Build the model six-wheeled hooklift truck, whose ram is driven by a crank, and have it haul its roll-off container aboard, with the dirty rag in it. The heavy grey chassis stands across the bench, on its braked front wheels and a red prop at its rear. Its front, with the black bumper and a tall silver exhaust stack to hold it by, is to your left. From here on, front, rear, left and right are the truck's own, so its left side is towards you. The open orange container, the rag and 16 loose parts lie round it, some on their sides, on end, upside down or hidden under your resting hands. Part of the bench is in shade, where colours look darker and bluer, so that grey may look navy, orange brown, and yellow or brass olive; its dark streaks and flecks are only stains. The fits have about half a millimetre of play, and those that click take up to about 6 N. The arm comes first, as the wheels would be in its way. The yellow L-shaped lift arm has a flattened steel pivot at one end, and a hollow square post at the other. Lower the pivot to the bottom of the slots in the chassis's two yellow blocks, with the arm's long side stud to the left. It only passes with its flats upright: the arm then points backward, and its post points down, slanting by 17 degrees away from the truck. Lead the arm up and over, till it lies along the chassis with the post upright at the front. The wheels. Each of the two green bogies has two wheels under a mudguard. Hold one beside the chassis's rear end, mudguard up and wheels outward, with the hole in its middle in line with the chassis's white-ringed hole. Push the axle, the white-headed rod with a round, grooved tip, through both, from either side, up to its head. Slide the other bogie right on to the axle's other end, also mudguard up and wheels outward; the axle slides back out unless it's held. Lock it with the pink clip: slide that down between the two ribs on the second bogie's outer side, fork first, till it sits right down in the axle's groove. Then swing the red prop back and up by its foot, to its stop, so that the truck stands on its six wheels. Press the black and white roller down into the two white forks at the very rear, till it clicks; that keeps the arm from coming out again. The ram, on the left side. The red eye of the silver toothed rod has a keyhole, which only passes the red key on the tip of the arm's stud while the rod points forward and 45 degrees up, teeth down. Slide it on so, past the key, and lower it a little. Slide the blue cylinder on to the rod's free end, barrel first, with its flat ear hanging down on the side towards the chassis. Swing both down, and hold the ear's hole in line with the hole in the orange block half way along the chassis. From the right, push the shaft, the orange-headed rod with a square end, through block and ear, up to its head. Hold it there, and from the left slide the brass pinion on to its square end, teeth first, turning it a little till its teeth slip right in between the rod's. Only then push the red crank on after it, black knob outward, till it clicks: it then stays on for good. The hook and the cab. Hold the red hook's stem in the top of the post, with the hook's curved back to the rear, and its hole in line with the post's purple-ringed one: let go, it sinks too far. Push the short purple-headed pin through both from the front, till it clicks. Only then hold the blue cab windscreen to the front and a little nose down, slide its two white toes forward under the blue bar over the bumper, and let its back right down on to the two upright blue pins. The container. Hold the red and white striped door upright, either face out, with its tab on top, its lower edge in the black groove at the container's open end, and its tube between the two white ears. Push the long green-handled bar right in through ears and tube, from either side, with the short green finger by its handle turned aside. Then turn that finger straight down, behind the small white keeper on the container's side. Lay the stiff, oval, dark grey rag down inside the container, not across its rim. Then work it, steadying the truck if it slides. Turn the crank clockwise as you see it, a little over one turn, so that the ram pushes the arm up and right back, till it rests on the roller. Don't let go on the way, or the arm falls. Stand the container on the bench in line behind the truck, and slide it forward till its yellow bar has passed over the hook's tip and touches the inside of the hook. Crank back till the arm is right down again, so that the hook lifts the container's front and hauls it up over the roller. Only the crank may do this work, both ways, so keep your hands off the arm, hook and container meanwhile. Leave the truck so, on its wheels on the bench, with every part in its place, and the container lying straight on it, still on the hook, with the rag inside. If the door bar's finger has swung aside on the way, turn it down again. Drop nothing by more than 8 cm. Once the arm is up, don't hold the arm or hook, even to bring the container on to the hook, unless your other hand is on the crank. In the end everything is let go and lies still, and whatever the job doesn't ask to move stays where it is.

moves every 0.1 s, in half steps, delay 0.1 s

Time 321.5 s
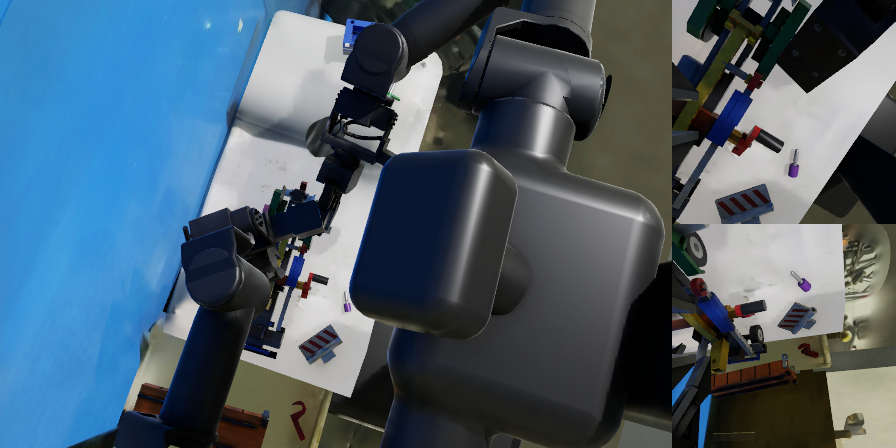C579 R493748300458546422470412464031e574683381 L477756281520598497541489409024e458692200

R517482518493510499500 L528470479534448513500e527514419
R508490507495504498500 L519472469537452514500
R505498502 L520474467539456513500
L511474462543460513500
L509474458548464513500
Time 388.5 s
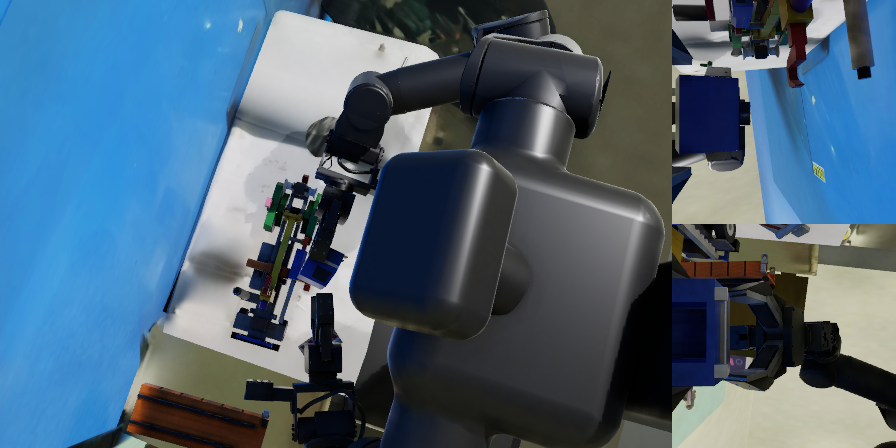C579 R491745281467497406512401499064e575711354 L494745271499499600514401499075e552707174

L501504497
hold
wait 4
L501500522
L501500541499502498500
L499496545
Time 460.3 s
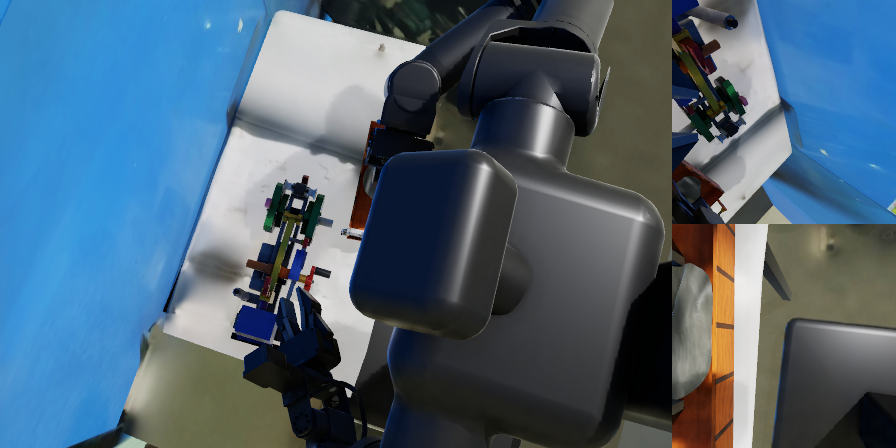C579 R523778326494600501479499402089e582691374 L484734268479550584578457545027e526686145

hold
hold
hold
R504498500499500498490
R508496498498502496490
R509496500
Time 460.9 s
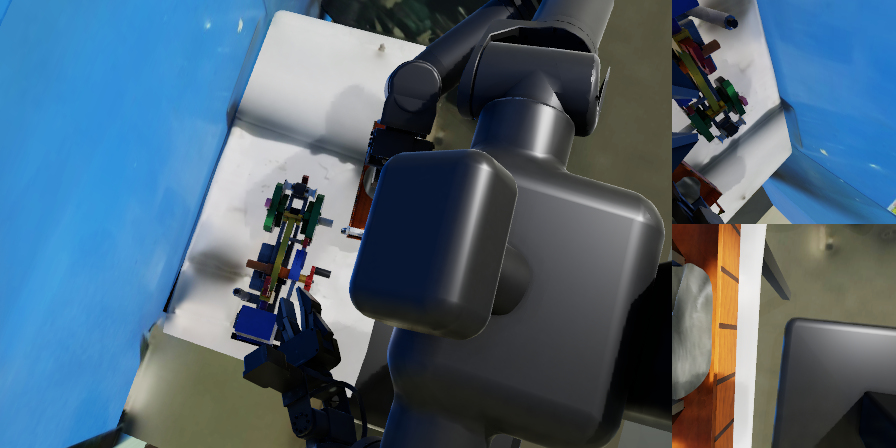C579 R524778325496600500479499402089e582690374 L484734268479550584578457545027e526686145

R507496501501502497490
R508496498500502496490
R505496497
hold
hold
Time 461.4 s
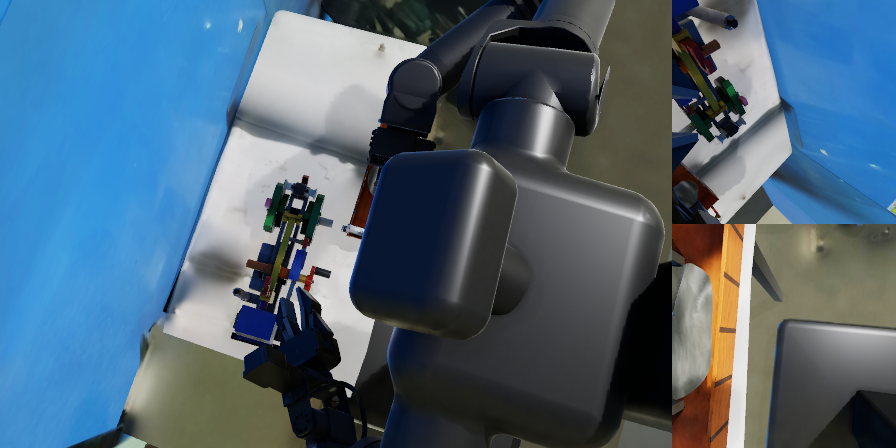C579 R526777325498600500477500403089e583690374 L484734268479550584578457545027e526686145

R500502500
R500506500
R500510500
R502508499
R500508500
R500510500
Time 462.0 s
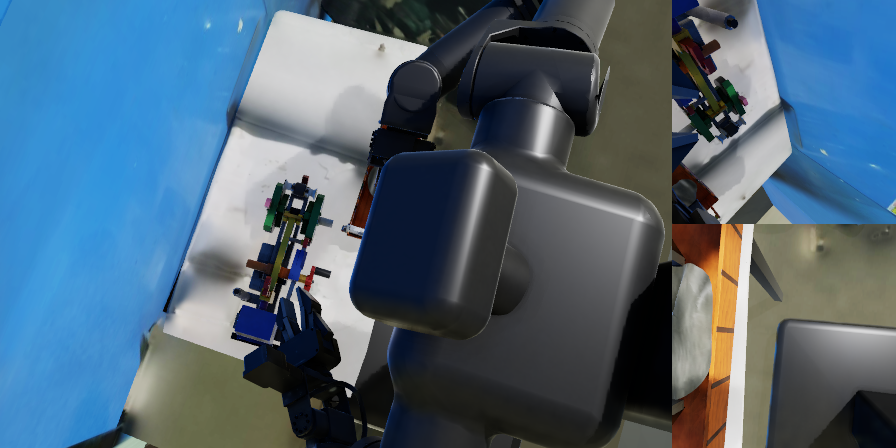C579 R526779325498600500477500403089e583691373 L484734268479550584578457545027e526686145

R500510500
R498506501
R498506501
R498510501
R498510501
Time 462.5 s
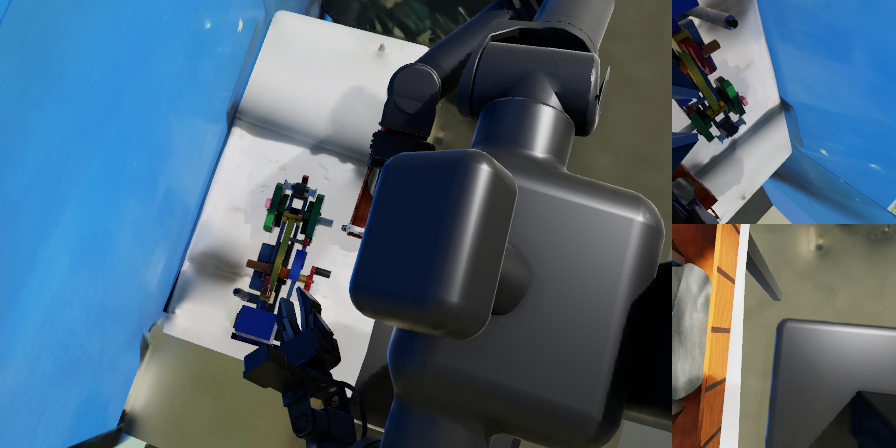C579 R526781325498600500477500403089e583691373 L484734268479550584578457545027e526686145

R498506501
R498506501
R498510501
R498510501
R498508501
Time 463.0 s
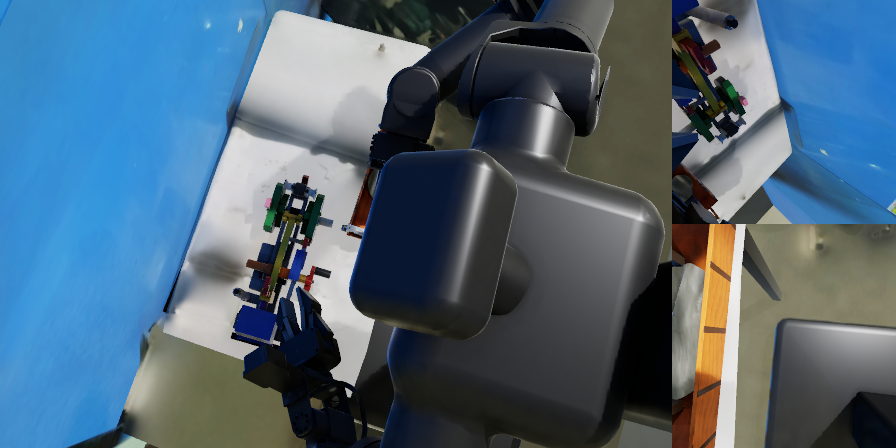C579 R526783325498600500477500403089e583692372 L484734268479550584578457545027e526686145

R496504502
R496500500
R497500499
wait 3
R495500503501506506490
R492500506501510513490
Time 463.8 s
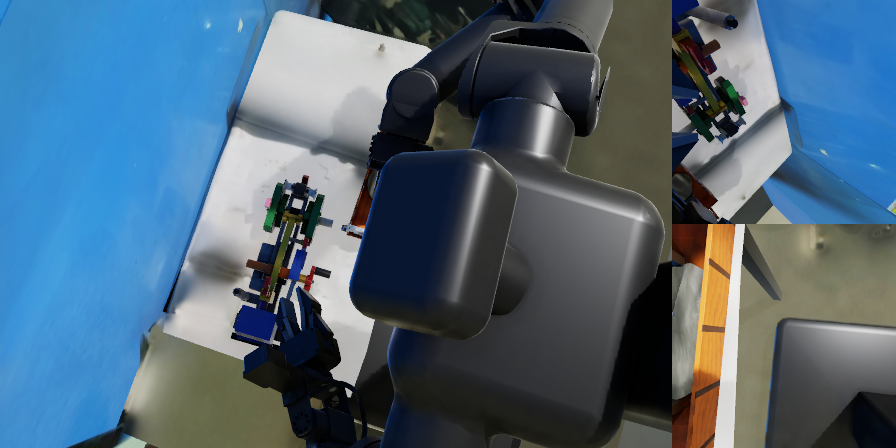C579 R525783326496600500475499403089e583692372 L484734268479550584578457545027e526686145

R499498503501506506490
R501498502501506506490
R493500503501510513490
R498500501499506507490
R502502499
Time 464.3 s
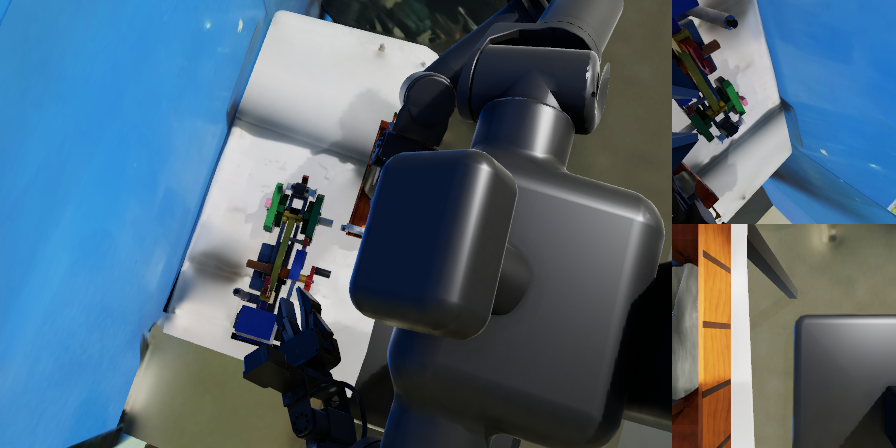C579 R524783326487599502469498405089e587690372 L484734268479550584578457545027e526686145

R501506502
R501510502
R501510502
R500500500
R500500500
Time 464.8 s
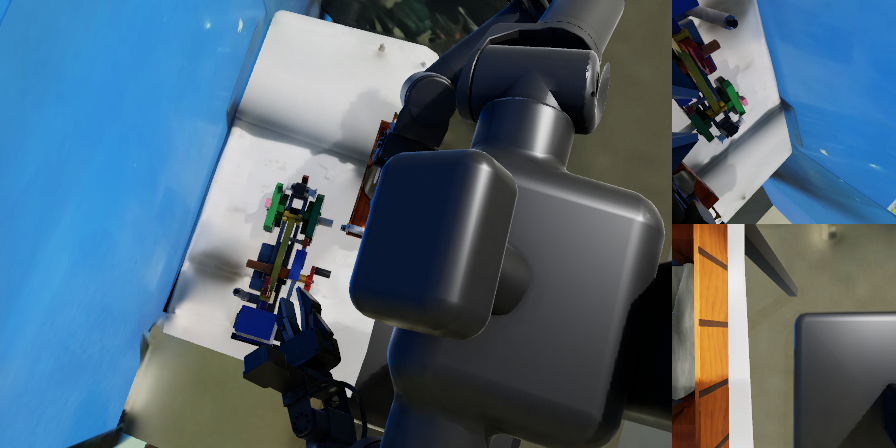C579 R523784326487599501469497405089e587690371 L484734268479550584578457545027e526686145

hold
hold
R500502500500500500514 L504516500495492494500
R500502500500500500514 L512530501489484485500
R500496500500500500511 L522544505486478475500
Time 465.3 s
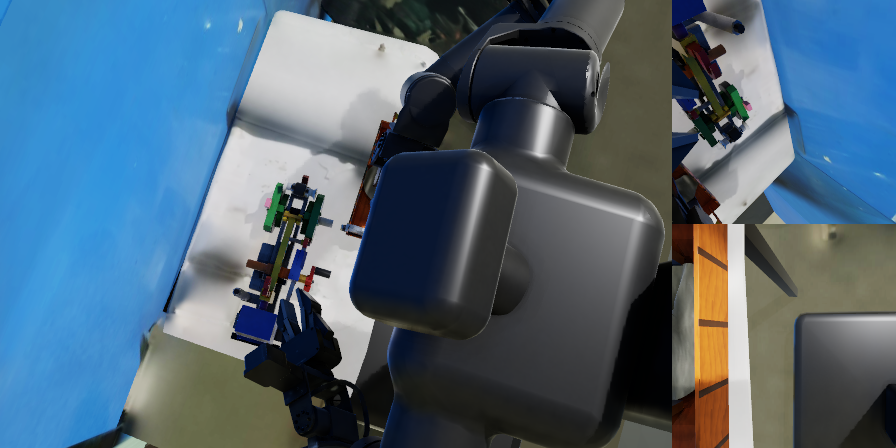C579 R524784326488599501469497405099e587690372 L485738267477555580573456552027e529689147

R500488500 L526554508486474469500
R503474501 L531568510487472458500
R504466500 L533574514489472452500
R504458500 L525570517495480452500
R506452499 L523564522500488452500
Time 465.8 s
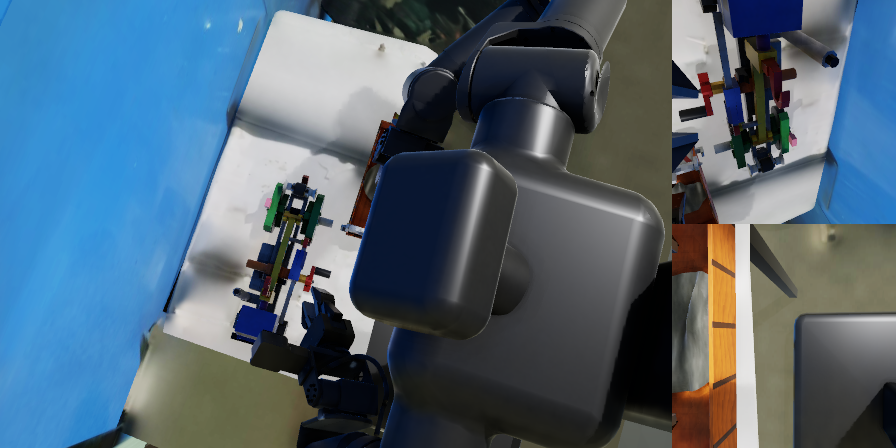C579 R524777326488599501469497405102e587686374 L493754270486571569539440570027e536701158

R498448501498504501460 L509554520502494462500
R489446501494510501460 L506542523508498470500
R475432498492516502460 L502530519506500480500
R466418494489518501460 L503520516504502485500
R448408482487520501467 L501508511503502492500
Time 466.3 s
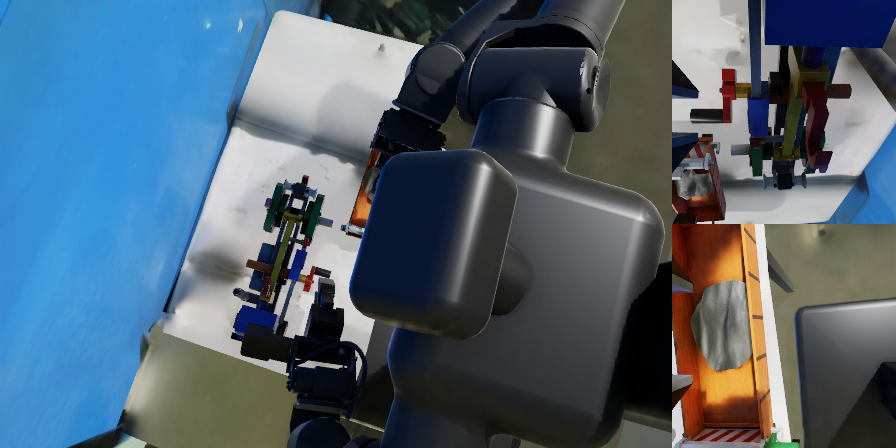C579 R521761325488599495458491410047e585681378 L495764274503570571521430568027e534708165

R434404476487524501480 L500504504
R417408463485524505493
R410414458485524505500
R404424450483524501500
R402430444480522500500
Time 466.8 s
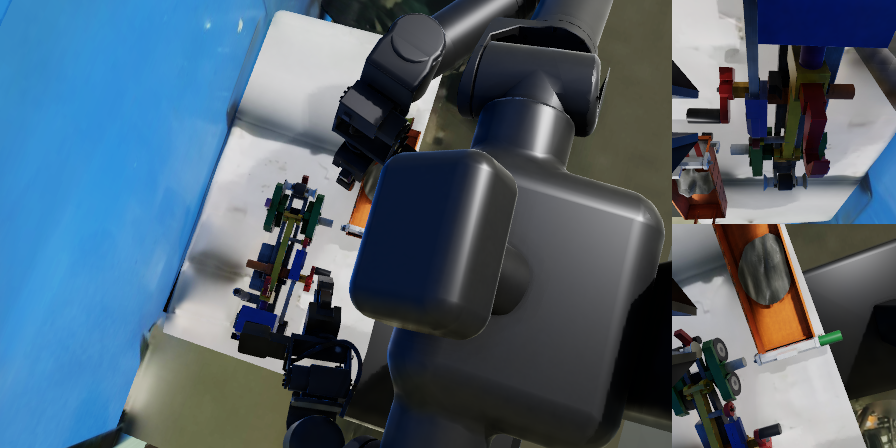C579 R500738314488598484437480425027e572694373 L495765275504570571521430568027e533709166

R399440439480522500500e389570465
R399446434481520498500e378550468
R402458431481518493500
R400466427481518491500
R401482424481516487500e379516452
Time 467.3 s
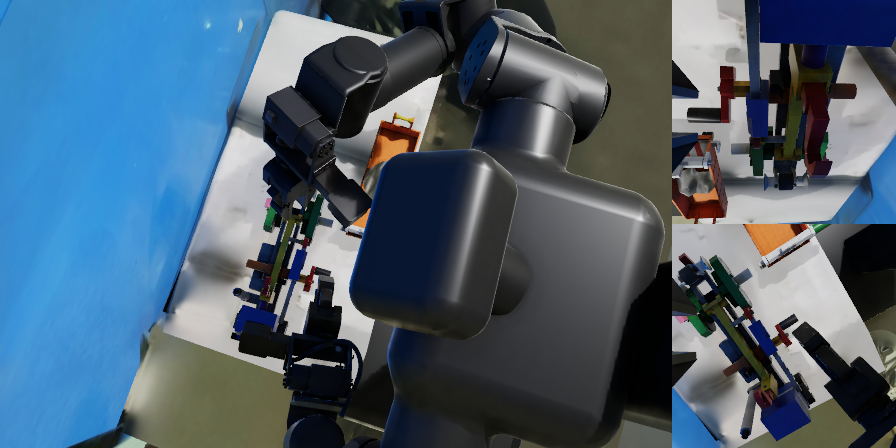C579 R475727296491594468422473443027e545708360 L495765275504570571520430568027e533709166

R404492421484514483500e380496459
R412516424492510477500
R421534420495506474500
R447558432502506475500e418482456
R468574444507504477500e434476471
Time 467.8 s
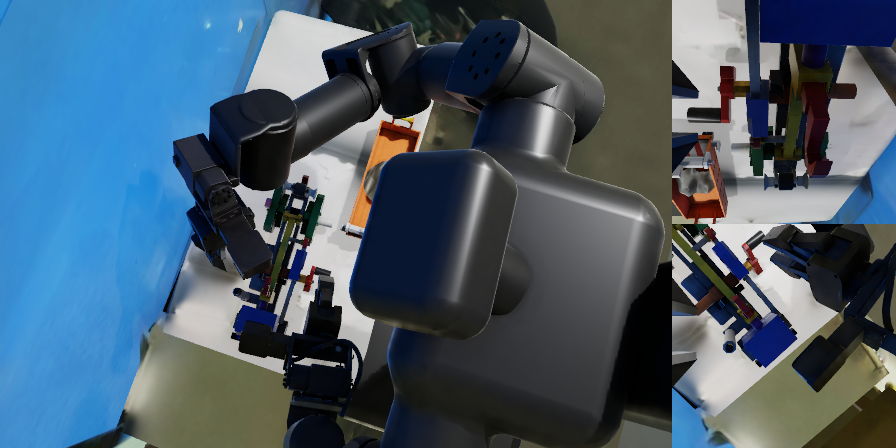C579 R457736277508592463413488452027e522709347 L495765275504570571520430568027e533709166

R488572468512502483500
R502562479512502488500
R506546489509502491500e478486501
R506532493506500493500e477478513
R500514504
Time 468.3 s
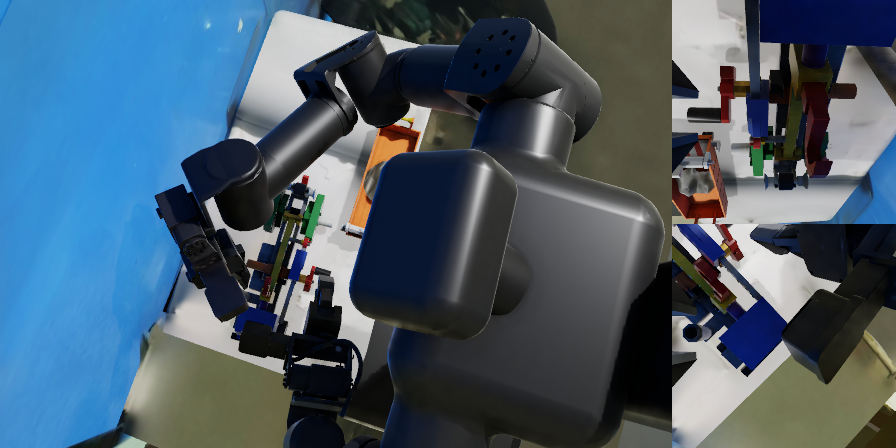C579 R457748272516594469412499452027e514706343 L495765275504570571520430568027e533709166

R497504503
hold
hold
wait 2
R504518494
R508536488
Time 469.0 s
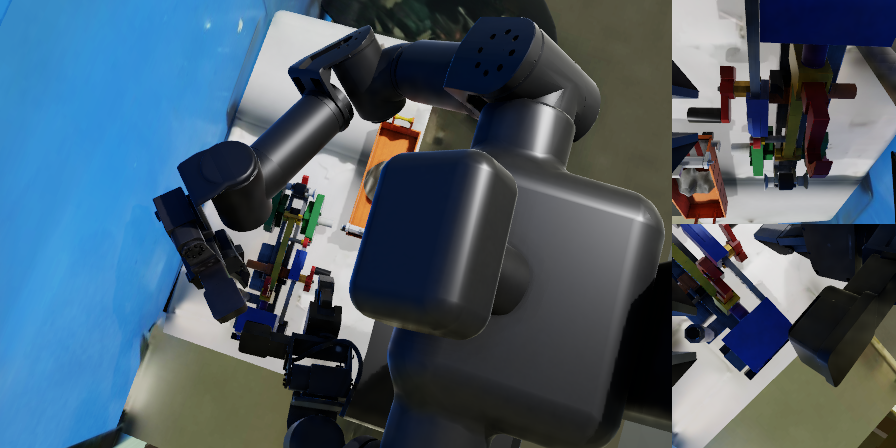C579 R457751272516594470412500452027e513705345 L495765275504570571520430568027e533709166

R510536489
R507528492e489486514
R505518496e484478518
R500512504
R500506500500500500473
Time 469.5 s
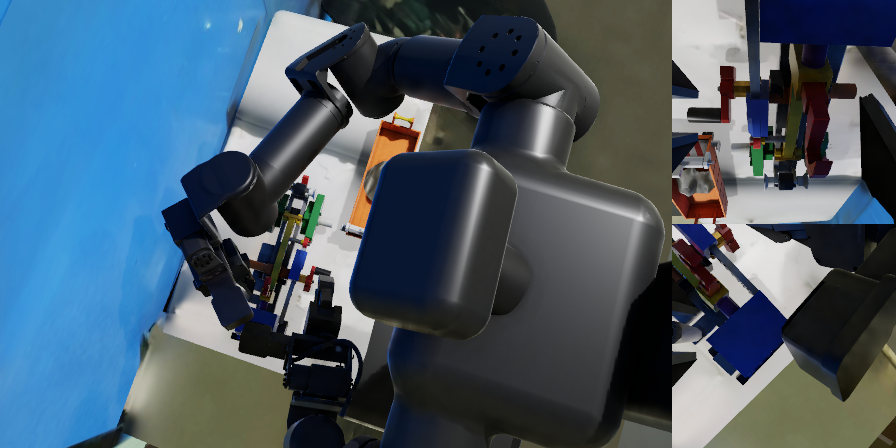C579 R458756270516594470412500452027e512704345 L495765275504570571520430568027e533709166

R502502499499500498473
R502500499500500500485
R500500500500500500486
R500500500500500500486
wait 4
L501510511499500503500
L501522522497500503500
L502520523
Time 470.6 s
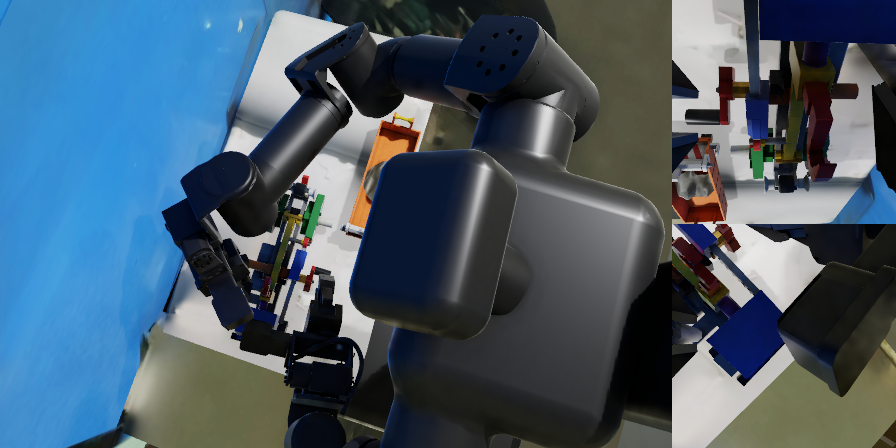C579 R458756270517594470412500452015e512704345 L496767277503571571522431569027e533710168

L498516521
L498512514
L498508510
L496506506
L496504506
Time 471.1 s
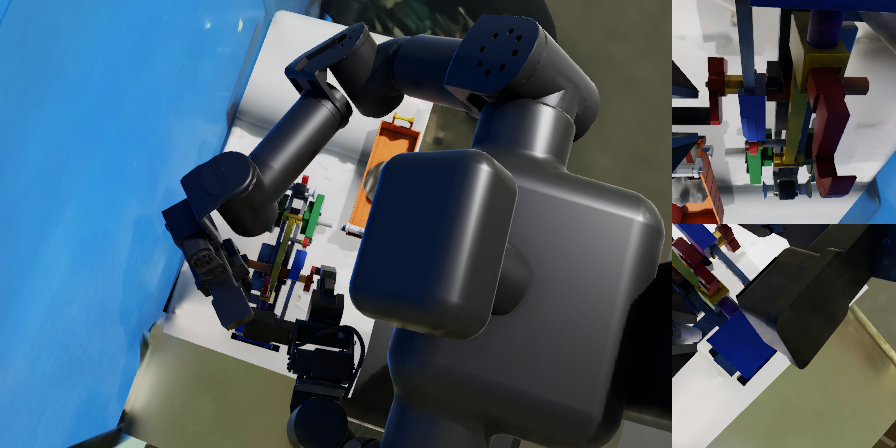C579 R458756270517594470412500452015e512704345 L496770280503571570522431569027e533713171

L497502503501498502473
L498500501500498500473
L500500500500500500485
L497500499498500501486
L499500498498500501486
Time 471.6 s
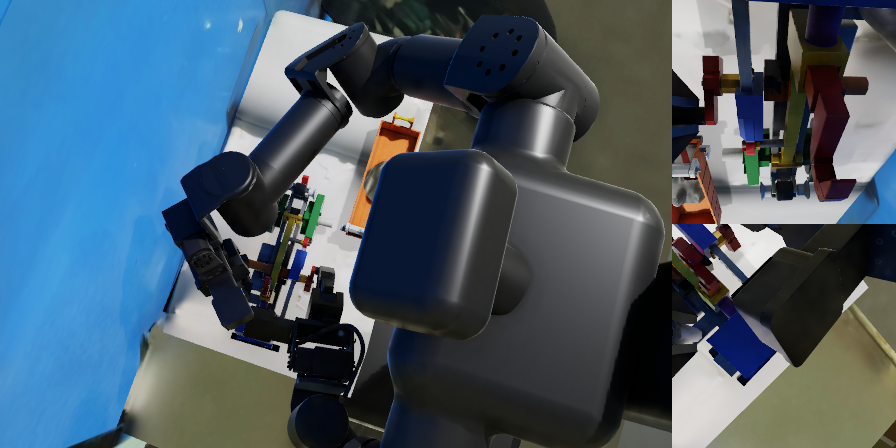C579 R458756270517594470412500452015e512704345 L496770281503571570521431569014e533713172

L500500500500500500486
L499500498
L497500499
L497500499
hold
L501504502
L502508504
L503510505
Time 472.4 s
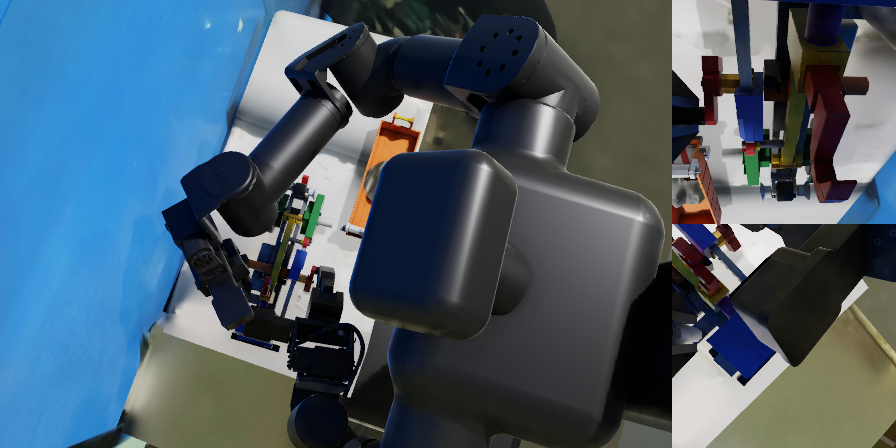C579 R458756270517594470412500452015e512704345 L496771281503571571521431569014e533713172

L500512504
L500514504
L501516502
L500520500
L499520498
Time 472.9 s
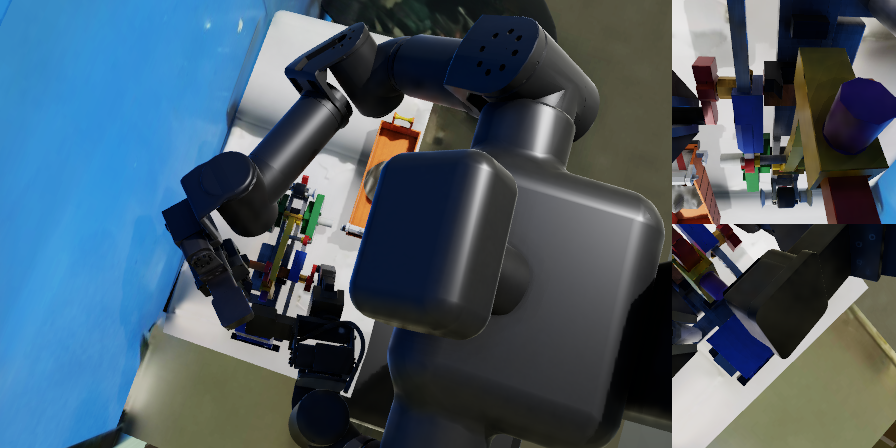C579 R458756270517594470412500452015e512704345 L496774282503571571522430569014e533714173

L497520495
L498522492
L497520488
L496518486
L496516482
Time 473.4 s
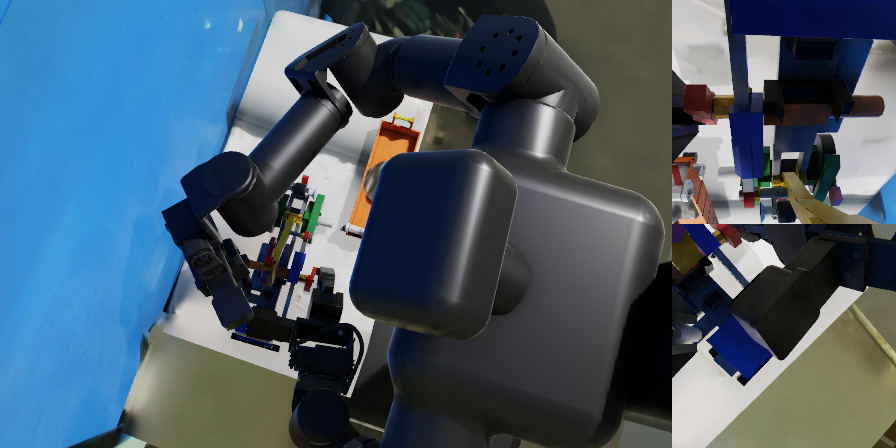C579 R458756270517594470412500452015e512704345 L496778281503570571521430568014e532714173

L494514478
L494514477
L492514473
L493508475
L492502477
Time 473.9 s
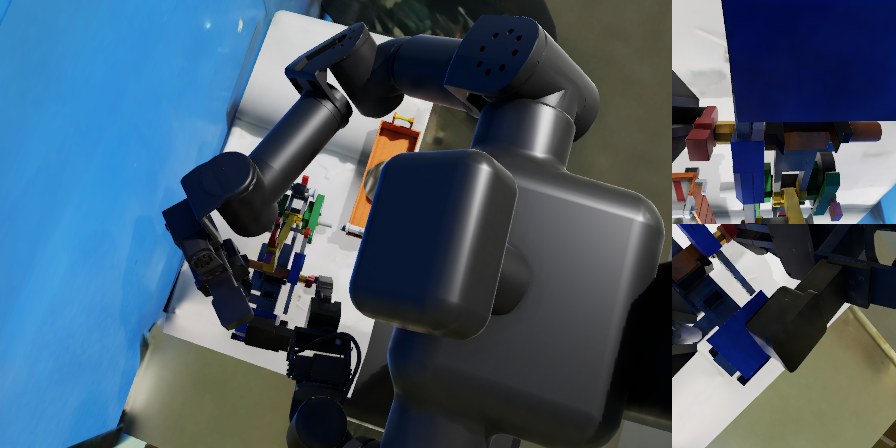C579 R458756270517594470412500452015e512704345 L495780276503571571521431569014e531712170

L493498479
L493494481
L493490481
L494488483
L494486487
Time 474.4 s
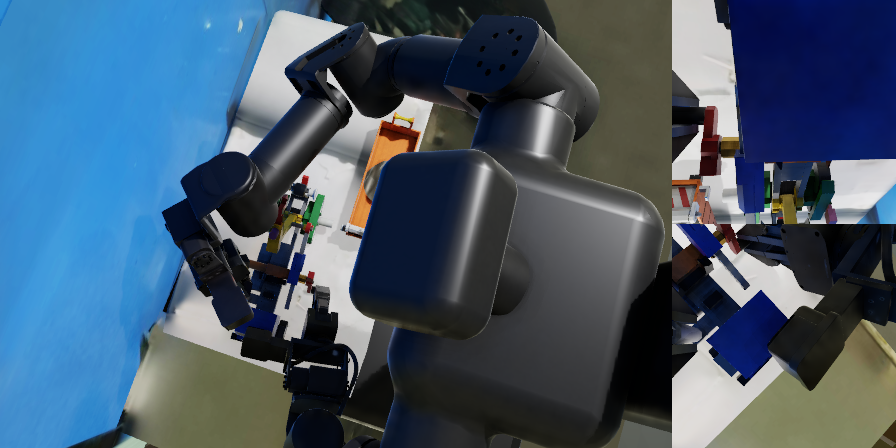C579 R458756270517594470412500452015e512704345 L493779272503571570521431569014e531710167

L495484489
L496482491
L497480493
L498480496
L499480498
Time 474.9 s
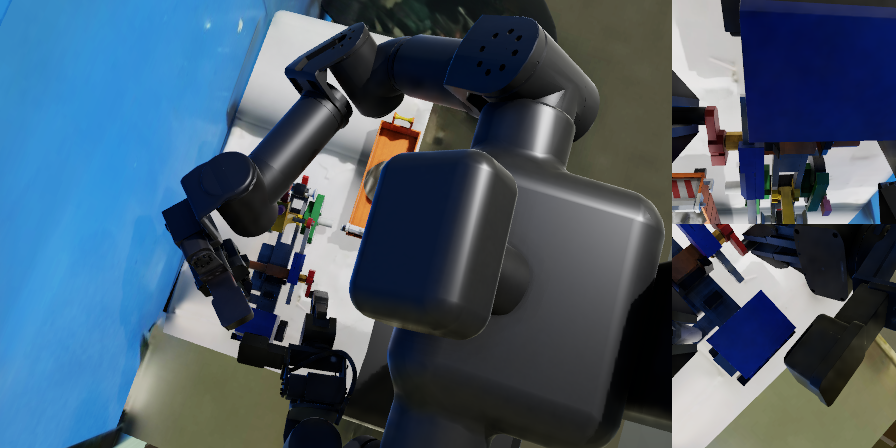C579 R458756270517594470412500452015e512704345 L493775270503571570521431569014e531709165

L499478503
L500478504
L502480508
L503482512
L504486514
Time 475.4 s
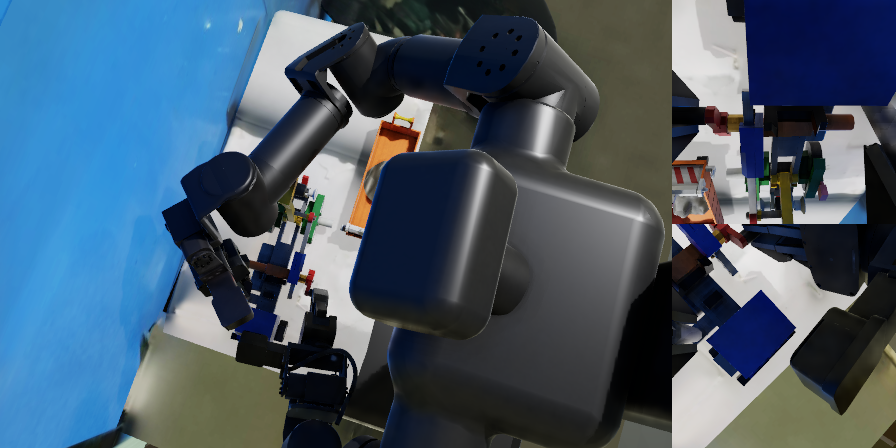C579 R458756270517594470412500452015e512704345 L493770271502571570521431569014e531709165

L505486515
L505488520
L506488523
L506494522
L507498519
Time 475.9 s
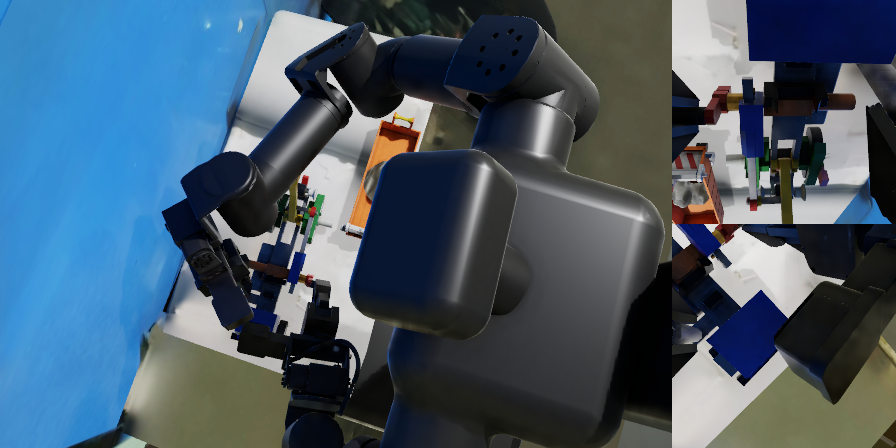C579 R458756270517594470412500452015e512704345 L494768276503571570521431569014e532710167

L506502517
L504504518
L503508516
L502510514
L501512513
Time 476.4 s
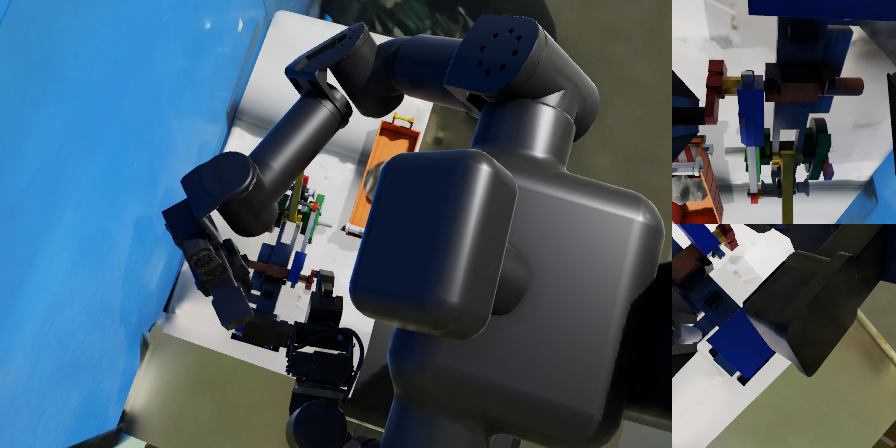C579 R458756270517594470412500452015e512704345 L496769280503571570521431569014e532712170

L501512511
L502512508
L501512506
L499508503
L499508503
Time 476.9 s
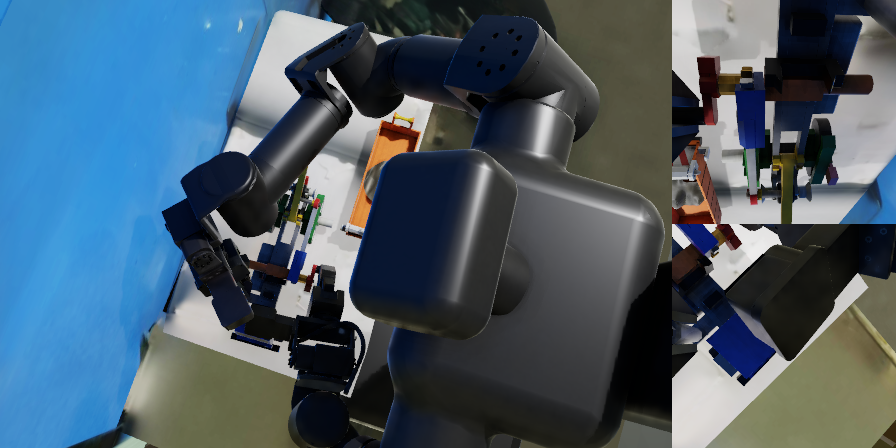C579 R458756270517594470412500452015e512704345 L496772282503571571521431569014e532714172

L501510502
L500512500
L500510500
L500506500
hold
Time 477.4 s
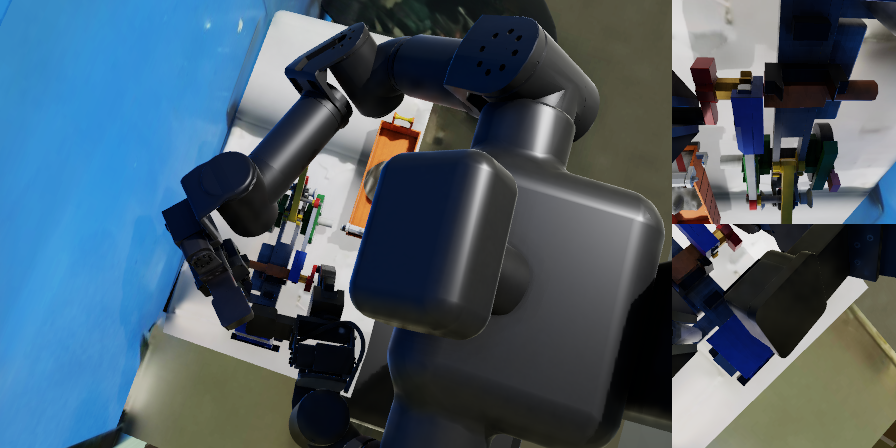C579 R458756270517594470412500452015e512704345 L496774282503571571521431569014e532714173

hold
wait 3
R500500500500500500514
R500500500500500500514
R500500500500500500511
hold
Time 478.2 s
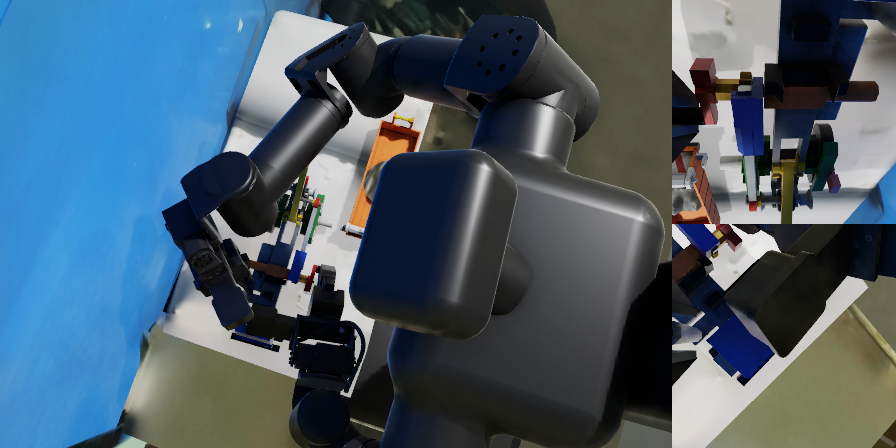C579 R458756270517594470412500452027e512703345 L496774282503571570521431569014e532714173

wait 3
R500494500
R498490501
R497476503
R496464506e481472520
R493454508e477464526
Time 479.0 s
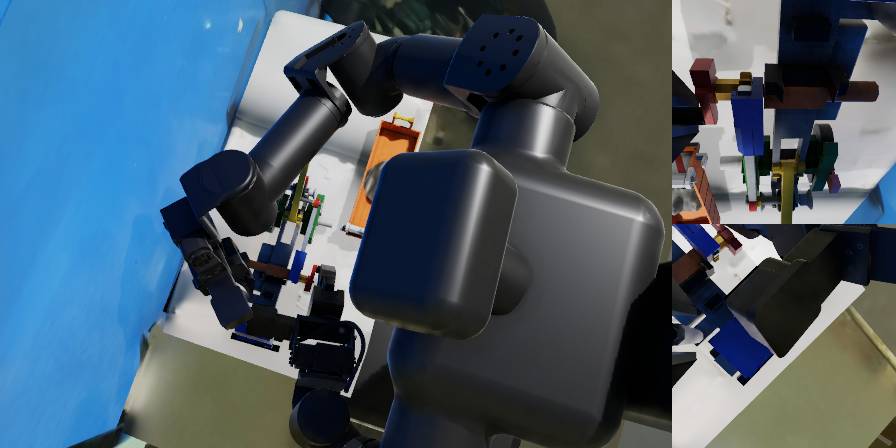C579 R459752270518593469412501452027e512702347 L496774282503571570521431569014e532714173

R490450511
R508460518498506501540
R521470526496512500540
R546490543492518497540e545496561
R565502551490520498537e571498573
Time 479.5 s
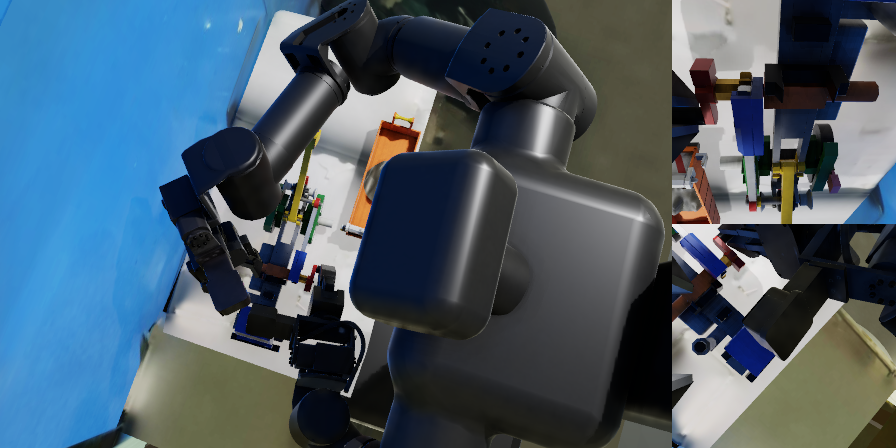C579 R462744276514592465408499460070e516698356 L496774282503571570521431569014e532714173

R581516566494526496525
R591522564491530495512
R595528567494530496500
R595532567497530495500
R594536565499532494500
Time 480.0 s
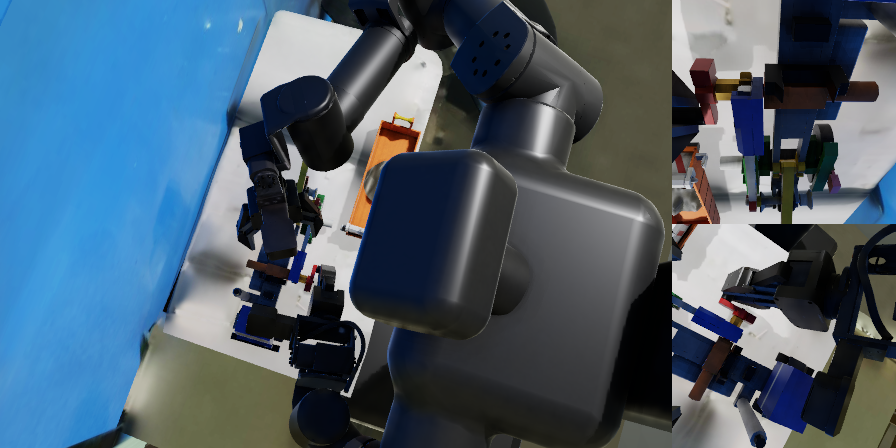C579 R483749294505590458401499486096e542696372 L496774282503571570521431569014e532714173

R594538565502532495500
R594540565506530495500
R595542564508528494500
R595544562513528494500
R593548563517528494500
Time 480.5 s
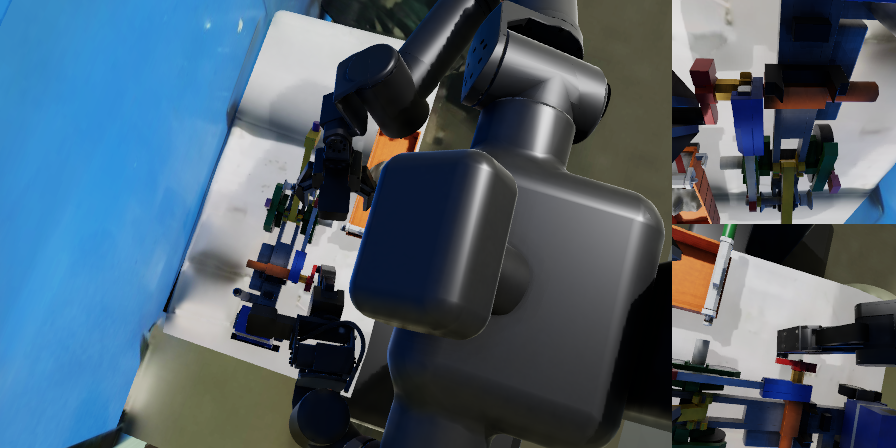C579 R507761313495594466402501517096e568686381 L496774282503571570521431569014e532714173

R588548552517522494500
R580548549519516493500
R564544534516512492500e530494493
R551540525515508495500e525508488
R532534512510506498500
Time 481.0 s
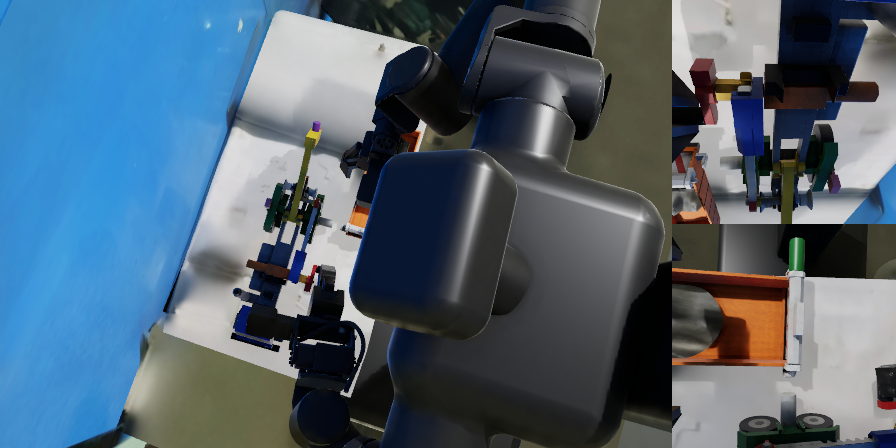C579 R522772324494598482405500530096e577680382 L496774282503571570521431569014e532714173

R519528502505504497500
R507516501
R504506500
hold
hold
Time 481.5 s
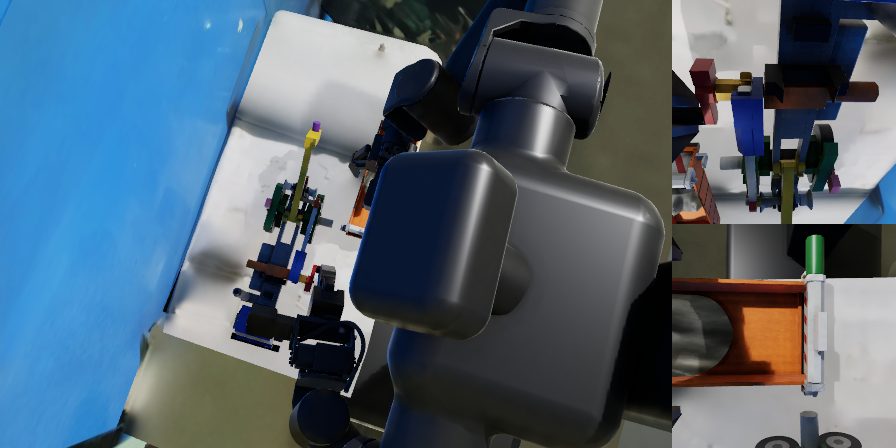C579 R523775324494598483405500531096e579683380 L496774282503571570521431569014e532714173

R501514497
R500526496
R499528494
R497520497
R497520497
R497524497
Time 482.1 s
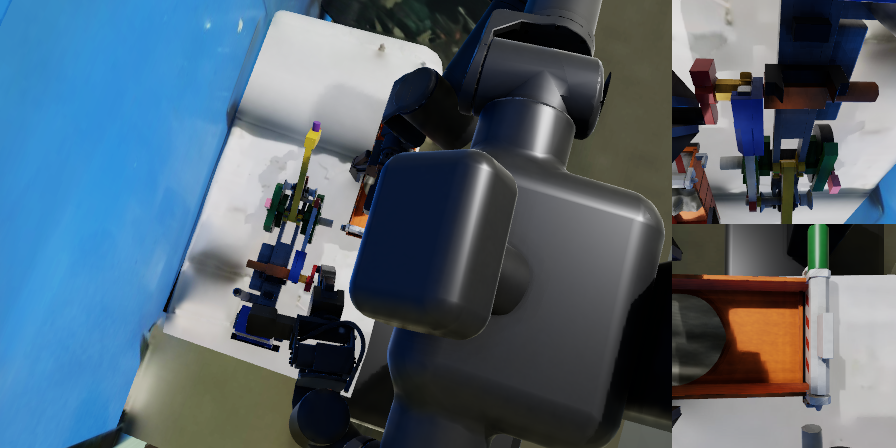C579 R524781323495598483405500531096e579685379 L496774282503571570521431569014e532714173

R497518497
R497512497
R497512497
R497512499
R496508500
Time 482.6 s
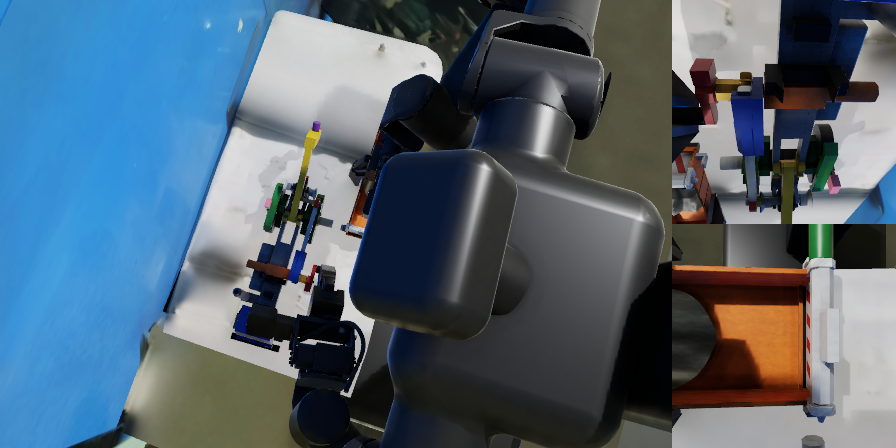C579 R524785322495598483405500531096e578688377 L496774282503571570521431569014e532714173

R496504500500500500460
R497500499500500500460
R497500499500500500460
R499500498500500500460
R498500501500500500460
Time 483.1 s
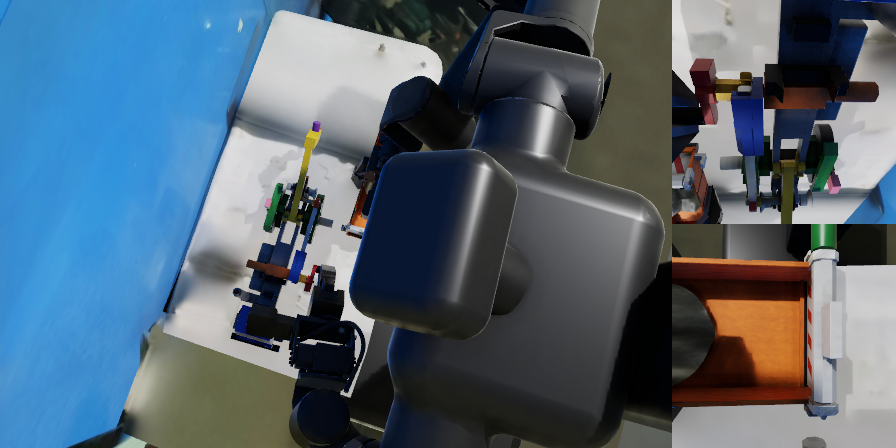C579 R523785322495598483405500531082e578688377 L496774282503571570521431569014e532714173

R498498501500500500460
R498490501
R498480501
R497456497
R497436497
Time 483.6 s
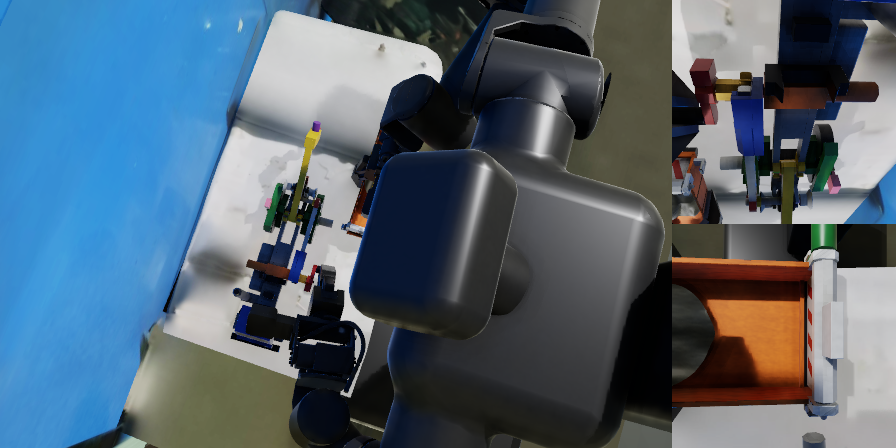C579 R524781322495599484405501531082e578687378 L496774282503571570521431569014e532714173

R497456497
R495486498
hold
hold
R496492500498510505490
R492486502497520512490
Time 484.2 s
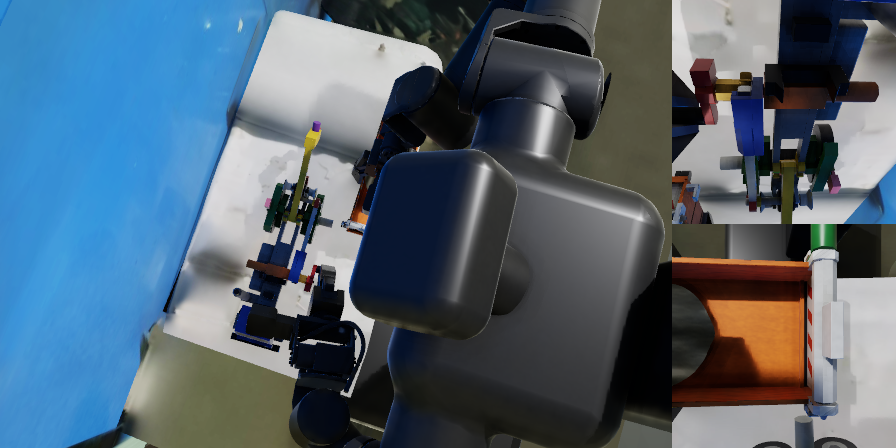C579 R522776322493598483406499534082e580683379 L496774282503571570521431569014e532714173

R493474503495532518490
R493468503494540520490
R489468509492542526490
R490470511487544530490
R493470519485546534490
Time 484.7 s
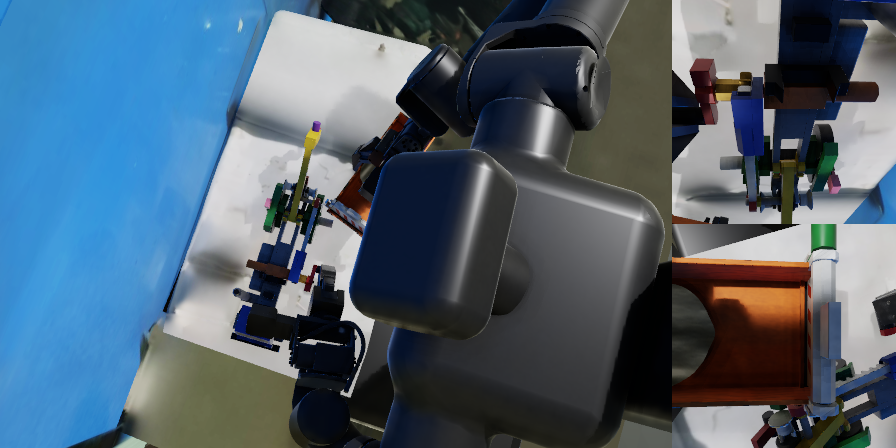C579 R517768324463592484426482565082e594676375 L496774282503571570521431569014e532714173

R499472522483546534490
R504476527480548533490e599452428
R504476527475548536490e594468413
R500474533471548538490
R502476537470548536490
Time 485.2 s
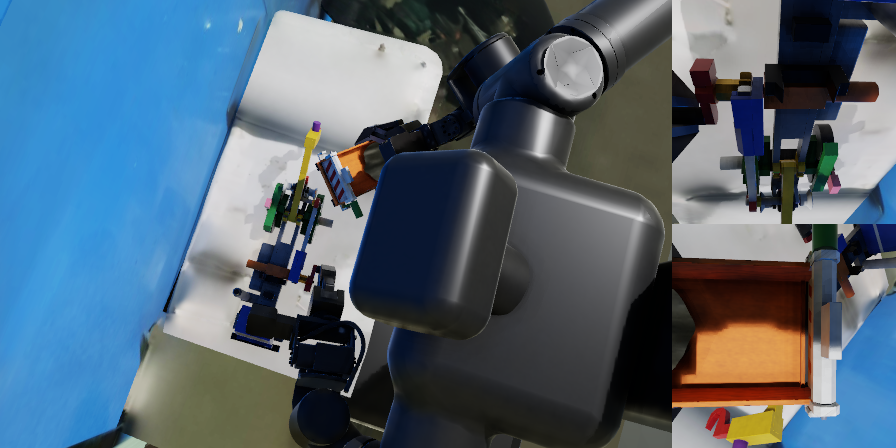C579 R513758329427568489468481593082e614667360 L496774282503571570521431569014e532714173

R500478538467548533490
R499478536461546531490
R494480540458542528490
R494482545454542525490
R494486549451542518490
